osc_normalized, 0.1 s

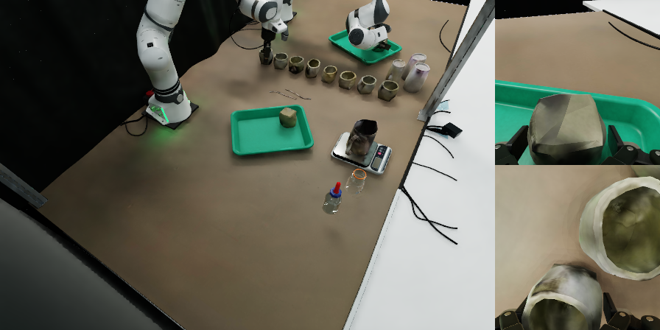R 152 43 28, -12 -7 -99, 51 -86 0, 80. L 649 444 27, 22 84 -49, 97 -26 -1, 90. Camera 853 -1139 865, -37 48 -79, 84 54 -6

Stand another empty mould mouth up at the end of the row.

[0.000, 0.001, 0.008, 0.000, 0.000, 0.000, -1.00, 0.004, -0.002, -0.004, 0.000, 0.000, 0.000, -0.11]
